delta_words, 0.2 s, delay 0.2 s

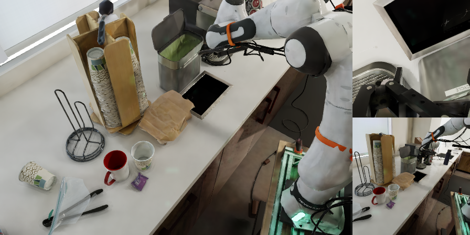R 172 841 1019, -11 97 24, -92 -1 -38, 88. Camera 1026, 0 79 62, 100 0 0

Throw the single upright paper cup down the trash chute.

R left 5 near 10 tipnear 1 cw 1 close 1
